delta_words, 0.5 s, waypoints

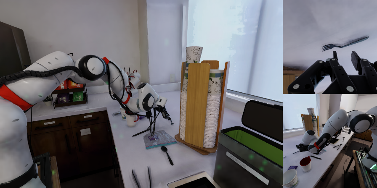R 181 458 959, 53 79 30, -6 -31 95, 35. Camera 512, -1 27 96, 100 4 0

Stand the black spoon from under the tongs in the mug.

R right 7 up 9 away 5 tipaway 16 cw 29 tipleft 23 close 1
